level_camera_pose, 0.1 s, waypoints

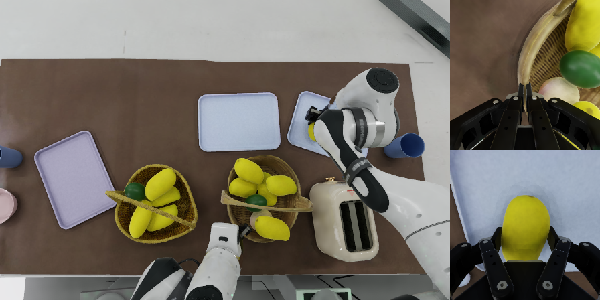R 355 821 223, 0 100 -1, 95 -1 -32, 68. L 55 776 -131, 24 95 22, 70 -33 64, 6. Camera 851, 2 99 16, 100 -2 0
R589705306500600499595499468068 L514694217524595522570467564006

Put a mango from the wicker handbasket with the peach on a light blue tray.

R589704307500600500595500468068 L514694217524594522570467564000
